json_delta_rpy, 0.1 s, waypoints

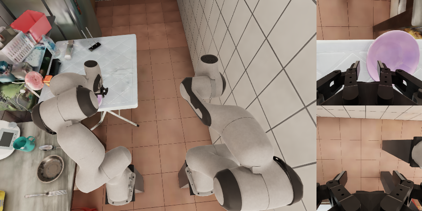R 319 -245 307, -5 -1 -100, -100 -3 5, 85. L 546 382 118, -2 16 -99, 0 99 16, 34. Camera -146 4 1164, 48 -3 -88, -10 -100 -2

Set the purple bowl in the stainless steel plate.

{"left": {"position": {"x": 2.2, "y": 0.7, "z": -45.1}, "rotation": {"roll": -0.7, "pitch": -0.7, "yaw": -0.1}, "grip": 0.41}}
